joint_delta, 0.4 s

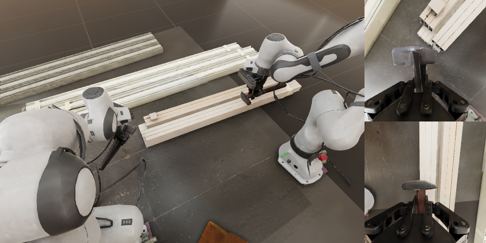R joints 57 -30 -54 -160 -33 134 -56, 352 -395 149, -2 2 -100, 100 -4 -2, 27. L joints -18 -14 2 -158 2 145 32, 375 341 146, 2 0 -100, -77 -63 -2, 27. Camera -158 260 979, 51 -23 -83, -42 -91 0

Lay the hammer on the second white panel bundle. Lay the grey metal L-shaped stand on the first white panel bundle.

R506541468520500528473473 L460584459595488476480473
